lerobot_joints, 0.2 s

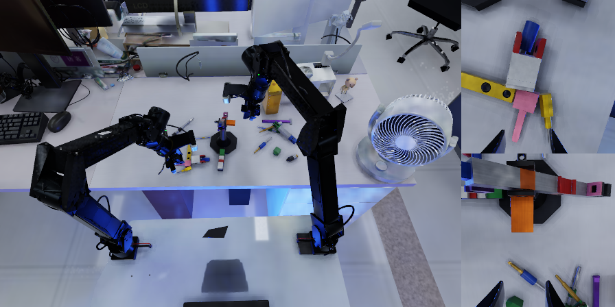R joints 24 122 128 -85 -14 -58, 392 -85 179, 4 27 -96, 99 -12 0, 29. L joints -20 87 57 -40 14 53, 286 147 72, 16 -35 -92, -96 -27 -6, 31. Camera -195 -25 835, 54 0 -84, -3 -100 -1
{"right_j1.pos": 24.0, "right_j2.pos": 121.9, "right_j3.pos": 127.6, "right_j4.pos": -84.5, "right_j5.pos": -13.5, "right_j6.pos": -57.6, "right_grip.pos": 33, "left_j1.pos": -20.1, "left_j2.pos": 87.5, "left_j3.pos": 56.9, "left_j4.pos": -40.4, "left_j5.pos": 13.7, "left_j6.pos": 52.8, "left_grip.pos": 35}

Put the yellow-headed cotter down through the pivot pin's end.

{"right_j1.pos": 23.9, "right_j2.pos": 121.7, "right_j3.pos": 127.3, "right_j4.pos": -84.3, "right_j5.pos": -13.3, "right_j6.pos": -57.6, "right_grip.pos": 35, "left_j1.pos": -21.2, "left_j2.pos": 87.5, "left_j3.pos": 58.1, "left_j4.pos": -48.1, "left_j5.pos": 9.1, "left_j6.pos": 46.4, "left_grip.pos": 36}
